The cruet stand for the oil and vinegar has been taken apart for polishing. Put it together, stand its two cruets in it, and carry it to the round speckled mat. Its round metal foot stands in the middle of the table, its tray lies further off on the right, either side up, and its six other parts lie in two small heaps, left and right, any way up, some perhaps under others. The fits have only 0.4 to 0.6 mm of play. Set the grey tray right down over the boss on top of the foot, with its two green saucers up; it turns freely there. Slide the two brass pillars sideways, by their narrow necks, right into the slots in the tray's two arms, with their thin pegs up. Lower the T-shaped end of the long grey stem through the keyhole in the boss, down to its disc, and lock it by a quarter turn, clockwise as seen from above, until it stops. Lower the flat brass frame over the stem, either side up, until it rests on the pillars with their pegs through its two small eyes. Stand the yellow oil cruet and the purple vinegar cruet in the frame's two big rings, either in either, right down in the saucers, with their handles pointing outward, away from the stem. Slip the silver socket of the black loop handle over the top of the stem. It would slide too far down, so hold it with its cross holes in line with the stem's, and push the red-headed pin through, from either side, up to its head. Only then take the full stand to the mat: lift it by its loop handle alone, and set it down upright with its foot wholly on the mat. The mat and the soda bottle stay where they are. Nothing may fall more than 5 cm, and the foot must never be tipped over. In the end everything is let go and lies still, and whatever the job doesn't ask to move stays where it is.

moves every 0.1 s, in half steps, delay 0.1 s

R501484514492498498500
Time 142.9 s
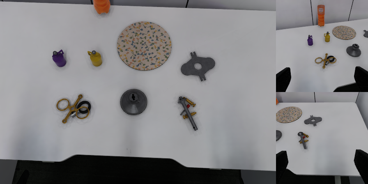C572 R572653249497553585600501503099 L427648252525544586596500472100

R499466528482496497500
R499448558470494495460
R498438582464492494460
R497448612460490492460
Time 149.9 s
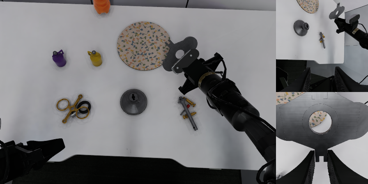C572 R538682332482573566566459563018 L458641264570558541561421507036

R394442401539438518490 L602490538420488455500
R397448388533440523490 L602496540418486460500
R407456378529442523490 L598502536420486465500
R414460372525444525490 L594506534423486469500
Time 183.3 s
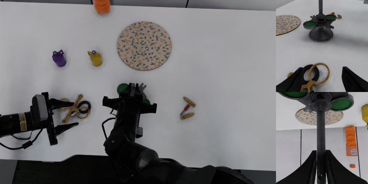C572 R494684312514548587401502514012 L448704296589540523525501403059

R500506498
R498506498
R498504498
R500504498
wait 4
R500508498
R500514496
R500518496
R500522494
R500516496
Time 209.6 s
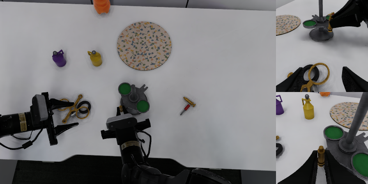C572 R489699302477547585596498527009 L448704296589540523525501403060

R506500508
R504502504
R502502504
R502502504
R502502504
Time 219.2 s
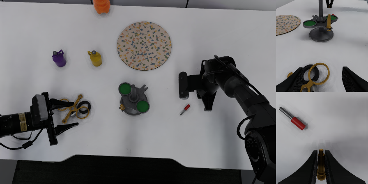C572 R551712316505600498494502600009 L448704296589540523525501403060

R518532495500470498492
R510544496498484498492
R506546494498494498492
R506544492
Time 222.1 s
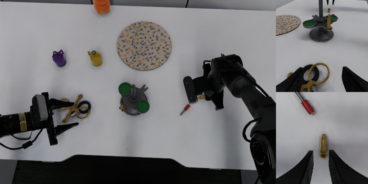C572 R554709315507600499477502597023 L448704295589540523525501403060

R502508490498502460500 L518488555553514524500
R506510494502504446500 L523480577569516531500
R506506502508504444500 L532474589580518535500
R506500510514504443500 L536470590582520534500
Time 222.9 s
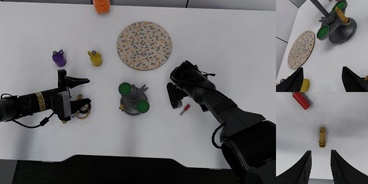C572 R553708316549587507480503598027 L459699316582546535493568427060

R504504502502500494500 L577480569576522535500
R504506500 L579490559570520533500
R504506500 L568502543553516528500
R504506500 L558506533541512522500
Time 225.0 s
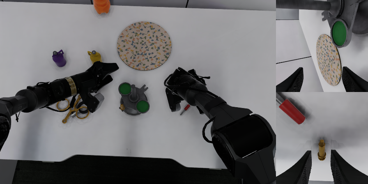C572 R555717317553585508479504598027 L478696330578544544462590478060

R506518504
R504510504
R502506502500500502473
R502506502500500502473
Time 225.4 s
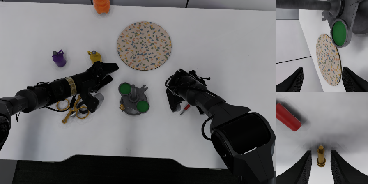C572 R555719317552585508479503598020 L478696330578544544462590478060

R502506502500500502488
R502506500500500502492
R502506500500500502492
R502506500500500502492
R502488500
R502468498
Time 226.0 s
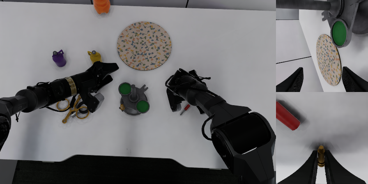C572 R556719317552585509479503598009 L478696330578544544462590478060

R502448496
R500430498
R500442498
R498460498
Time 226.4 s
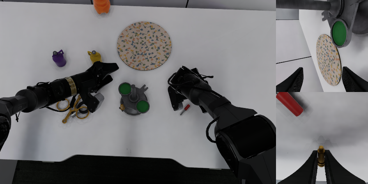C572 R556714317552585508479503598009 L478696330578544544462590478060

R496474502
R494478504
R494478504
R494478504
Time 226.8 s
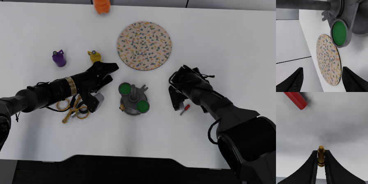C572 R556713317552585508479504598009 L478696330578544544462590478060

R494480504
R496488502
R498494502
hold
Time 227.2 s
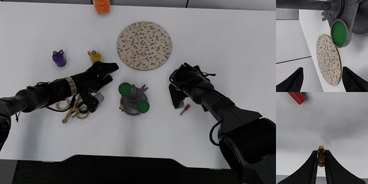C572 R556710317552585508480503598009 L478696330578544544462590478060

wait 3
R491504520514502509492
R484508541529506519492
R467512568550510538492
R456514584560514549492
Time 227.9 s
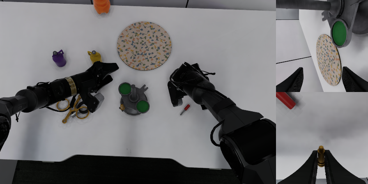C572 R554710321547587515482494598009 L478696330578544544462590478060

R442512587561516561492
R432506581559514569492
R419500564549512578492
R410494550542510584492
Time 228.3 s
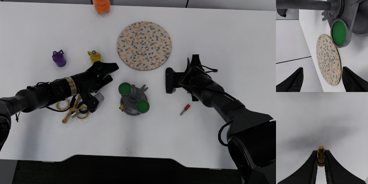C572 R545711334520589541499458591009 L478696330578544544462590478060

R401488530530506589492
R399484514522506591492
R398478493510502594492
R397474477500500600492
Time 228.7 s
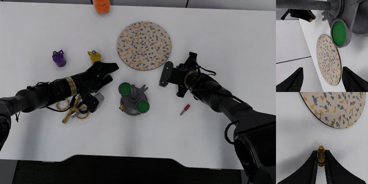C572 R531708340482580557527448581009 L478696330578544544462590478060

R398474452488494599492
R403472440480492595492
R419474434474492585492
R433476431471490577492
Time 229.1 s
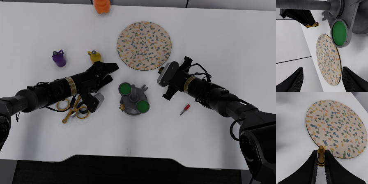C572 R517702335444563554548471583009 L478696330578544544462590478060

R449482438476490555492
R458490446482492539492
R472498461489496523492
R483504475493496512492
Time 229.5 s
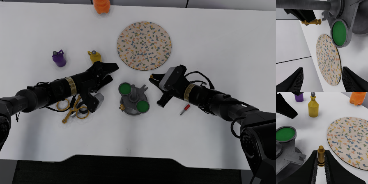C572 R510699328427550547551493586009 L478696330578544544462590478060

R489504484494498508492
R491504486494498506492
R491504486494498506492
R491504486494498506492
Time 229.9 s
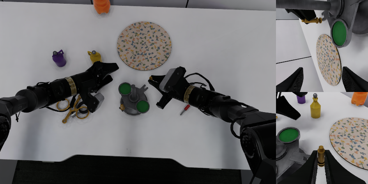C572 R510698327426549546551495586009 L478696330578544544462590478060

R491506488496498506492
R494504490
R498502494
hold
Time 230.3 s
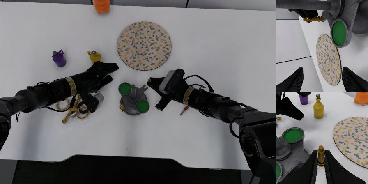C572 R509699325424547545550498587009 L478696330578544544462590478060

hold
hold
R498500498
R494498496
R492498492
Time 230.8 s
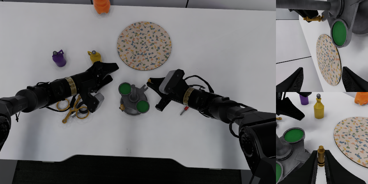C572 R509699325424547545550499586009 L478696330578544544462590478060

R492498492
R492498494
R492496494
R492496494
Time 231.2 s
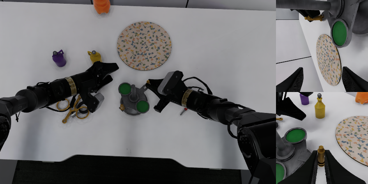C572 R508700324424547545551500586009 L478696330578544544462590478060

R494496494
R494496494
R494496492
R494496494
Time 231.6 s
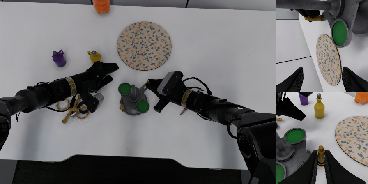C572 R508700324425547546552500586009 L478696330578544544462590478060

R494496494
R494496494
R494498494
R496498496
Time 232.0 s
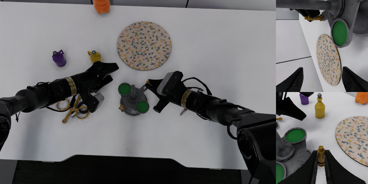C572 R507699324425548546551499586009 L478696330578544544462590478060

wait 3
R506500506
R513500511
R511500512
R511500512
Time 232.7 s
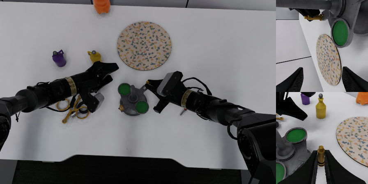C572 R507699323424548545550498586009 L478696330578544544462590478060

R509500514
R509500514
R509500514
R509500514
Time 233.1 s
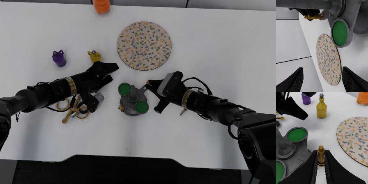C572 R507699323424548544549498587009 L478696330578544544462590478060

R509500512
R509500512
R506502508
R506504506
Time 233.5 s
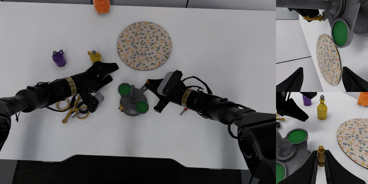C572 R507699324423547544549499587009 L478696330578544544462590478060

R506504504
R504504504
R502502502
hold
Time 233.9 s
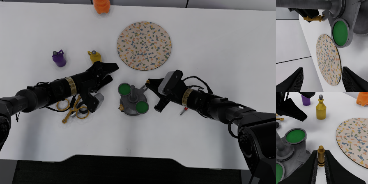C572 R508699324423547544549499587009 L478696330578544544462590478060

hold
R502500500
R500498498
hold
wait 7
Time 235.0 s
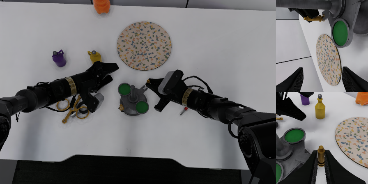C572 R508699324424547545550499587009 L478696330578544544462590478060

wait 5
R500500498
R498500496
hold
hold
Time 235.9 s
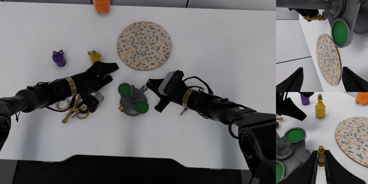C572 R508699324424547545550499586009 L478696330578544544462590478060

hold
hold
hold
R496498500
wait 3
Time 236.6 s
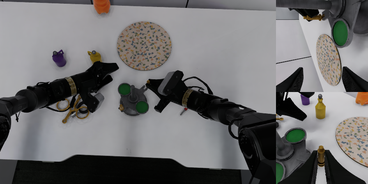C572 R508699324424547545550499586009 L478696330578544544462590478060

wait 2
R496500498
R494500496
R492500494
R494500492
R496502492
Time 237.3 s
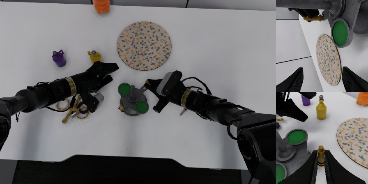C572 R507699323424547545550499587009 L478696330578544544462590478060

R498502494
R500502496
R500502496
R500502496
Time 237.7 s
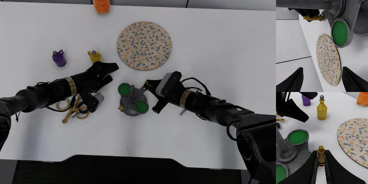C572 R506699323424547545550499586009 L478696330578544544462590478060

hold
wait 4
R496500496
R492500492
R490500490
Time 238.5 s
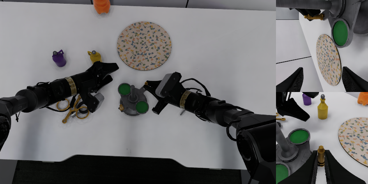C572 R506699322424547545550499587009 L478696330578544544462590478060

R490500490
R494500494
hold
hold
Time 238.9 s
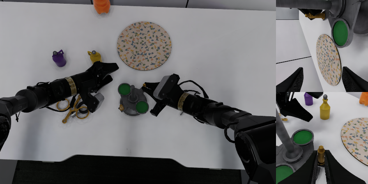C572 R505699321424547545550499586009 L478696330578544544462590478060

hold
R498500498500500500514 L481500517496484502500
R498500500500500500514 L459500534490468502500
R498500500500498500510 L426502547480448503500
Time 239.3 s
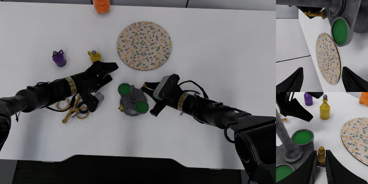C572 R504699321424547545550499586016 L477696331576545546462589476060

L402498552474432501500
R522490491 L386502545470424499466
R543480478 L377504533466422498466
R547470470508498494500 L378510511462422494480
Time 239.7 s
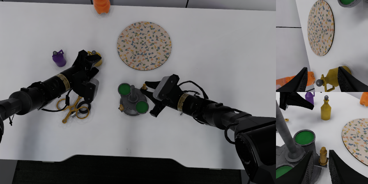C572 R505698320424547545550498587022 L462697338555554563474583452037

R541464472516498489500 L382512495460424490500
R523454477535492476539 L391516475457426486500
R511448479552488464539 L398518462457428482500
R507448480562488455523 L412520446455430478500
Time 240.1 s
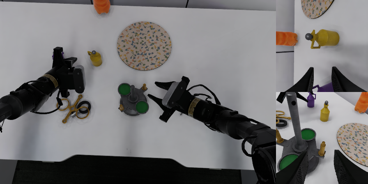C572 R511690315426547549547483587047 L443700337529567568503570429026

R507448478564488451500 L423522433453430474500
R511452471562488449500 L440522421453432470500
R515456467560488447500 L454520412452434466500
R518462461556488447500 L476516405452438462500
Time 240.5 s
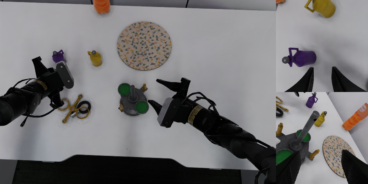C572 R511679310434545560529442576060 L431703326514581557542547422026

R520464457552488446500 L490514400450440460500
R522470453548486446500 L512506399450446454500
R522476451546486446500 L525500397452448452500
R522486453540486450500 L540492404456454452500
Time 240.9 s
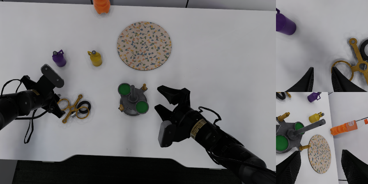C572 R512671301441543568501416555060 L430705311517591538574514434026

R522490455534486454500 L548484414460458452500
R520496463524488465500 L545482432468468459500
R517500469519490471500 L540482446475476467500
R509504482509494484500 L527486467485486479500
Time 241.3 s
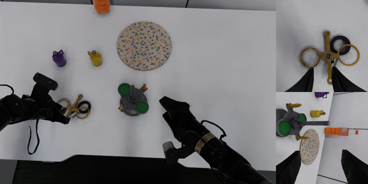C572 R514669293445542572476410535060 L437703298532591525587482454026

R506506492504498492500 L513492479491494488500
R502506498 L505496488
R502506500 L504496490
R502504500 L504496490
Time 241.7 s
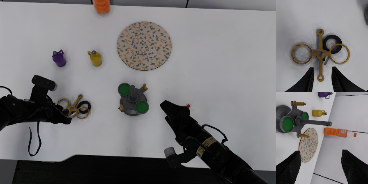C572 R515669291446543572471410531060 L439702296536590523588475459026

R502504500 L504496490
L504498492
L502500496
hold
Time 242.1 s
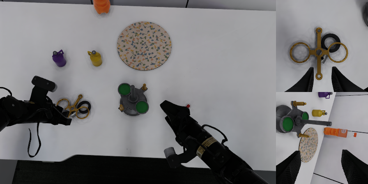C572 R515669291446543572471410531060 L439702295537590522588474459026

hold
hold
L502522502
L504544504
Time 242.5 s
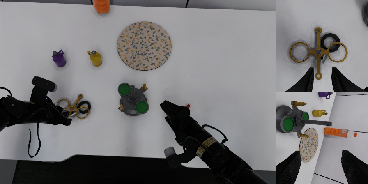C572 R515669291446543572471410532060 L440702295537590522587474459026

L504556506
L502556508
L502544508
L502536506
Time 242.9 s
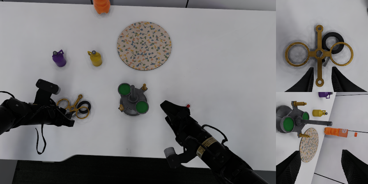C572 R515669291446543572471410532060 L440708296538590522587472459026

L502524504
L500516500
L500512498
L500512498
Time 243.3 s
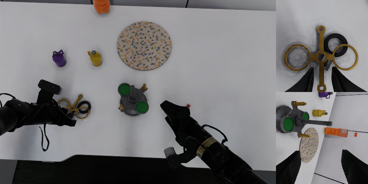C572 R515669291446543572471410532060 L441711296538589523587473459026

L500510498500500504473
L500510498500500504473
L498508498500500502489
L498506498
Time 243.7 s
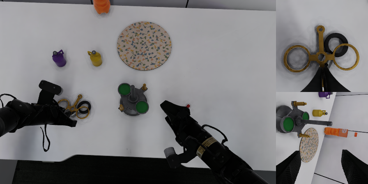C572 R515669291446543572471410532060 L441712297537590524588474459000

L500506498
L500504496
L500492496
L498480496
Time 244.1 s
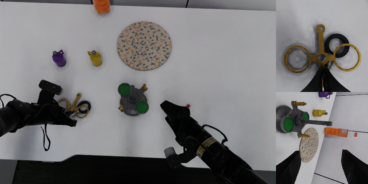C572 R515669291446543572471410532060 L441712297537590524588475459000

L500466498
L502452500
L502444506
L502442510
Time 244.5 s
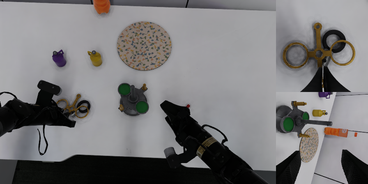C572 R515669291446543572471410532060 L440709295536591521588474460000

L500456510
L500470508
L500478508
L500480510
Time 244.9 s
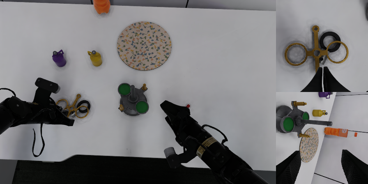C572 R515669291446543572471410532060 L440705295537591521588474460000

L500482510
L500482510
L500484510
L500490506
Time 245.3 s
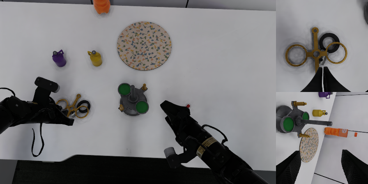C572 R515669291446543572471410532060 L441703296537590522588474459000

L500496504
hold
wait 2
L500500500500500502526
L500500500500500500526
